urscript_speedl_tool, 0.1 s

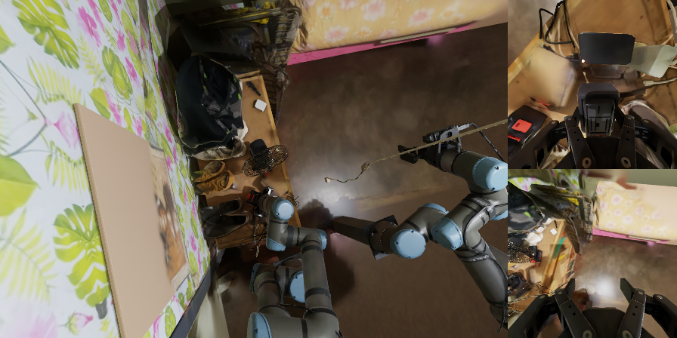R 538 989 191, -17 88 45, 94 0 35, 88. L 23 1373 -6, -27 96 9, -38 -2 -93, 68. Camera 1419, 0 99 10, 100 0 0

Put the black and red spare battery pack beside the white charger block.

speedl(in_tool([0.000, 0.000, 0.000, 0.00, 0.00, 0.00]), a=5) # right
rq_move(0) # right
speedl(in_tool([-0.025, -0.009, -0.081, -0.02, -0.05, -0.11]), a=5) # left
rq_move(175) # left
